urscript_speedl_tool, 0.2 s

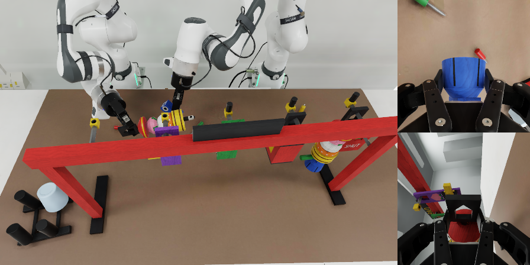R -206 652 483, 62 -4 -78, 12 99 4, 46. L -82 735 622, -23 90 -37, -2 -38 -92, 57. Camera 876, 1 81 58, 100 -2 0

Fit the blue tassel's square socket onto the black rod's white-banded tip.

speedl(in_tool([0.000, 0.000, 0.000, 0.00, 0.00, 0.00]), a=5) # right
rq_move(236) # right
speedl(in_tool([0.100, 0.107, -0.060, -0.66, 0.37, -0.28]), a=5) # left
rq_move(206) # left
